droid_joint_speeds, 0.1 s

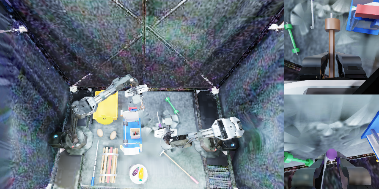R joints 8 0 38 -52 56 129, 87 -122 93, 63 23 -74, -12 97 20, 16. L joints 37 25 -31 -18 88 112, 256 23 203, -18 -26 -95, -25 95 -21, 12. Camera -225 -6 1236, 45 2 -89, 2 -100 -1

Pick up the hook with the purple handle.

[-0.04, -0.02, -0.12, 0.16, 0.05, -0.01, 1.00, 0.16, -0.05, 0.10, 0.02, 0.03, 0.08, 1.00]
